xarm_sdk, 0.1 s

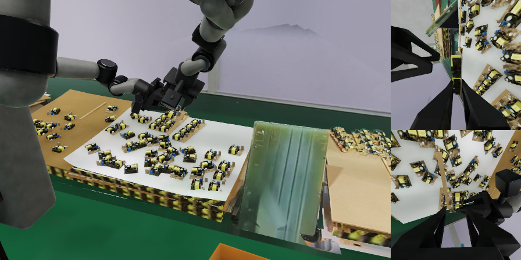R 417 -196 163, 24 39 -89, -4 92 39, 41. L 464 -166 126, 4 -90 -43, -2 43 -90, 16. Camera -343 -499 522, 83 27 -48, 31 -95 0
right.set_servo_cartesian([416.9, -196.0, 163.1, 156.4, 13.8, 176.4])
right.set_gripper_position(386)
left.set_servo_cartesian([463.7, -166.1, 126.2, -115.3, -0.1, -177.7])
left.set_gripper_position(150)

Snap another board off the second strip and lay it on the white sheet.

right.set_servo_cartesian([418.3, -191.8, 158.8, 154.9, 13.7, 176.0])
right.set_gripper_position(401)
left.set_servo_cartesian([463.5, -166.1, 126.2, -115.3, -0.1, -177.7])
left.set_gripper_position(0)
